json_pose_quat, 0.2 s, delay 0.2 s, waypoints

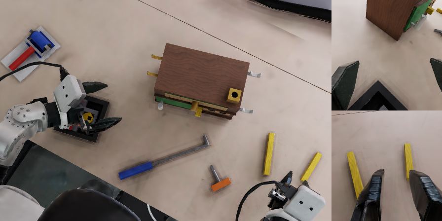R 285 -248 49, 87 -2 -50, -5 -100 -4, 31. L 233 160 52, 68 -61 -39, -55 -79 27, 82. Camera 146 -27 832, 17 10 -98, 50 -87 0
{"right": {"position": [0.285, -0.248, 0.049], "rotation": [0.005, -0.865, 0.029, -0.501], "gripper": 0.031}, "left": {"position": [0.233, 0.160, 0.052], "rotation": [0.271, 0.815, -0.180, 0.479], "gripper": 0.082}}

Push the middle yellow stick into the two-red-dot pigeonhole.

{"right": {"position": [0.286, -0.267, 0.037], "rotation": [-0.005, -0.865, 0.029, -0.501]}, "left": {"position": [0.233, 0.160, 0.053], "rotation": [0.272, 0.815, -0.180, 0.480]}}
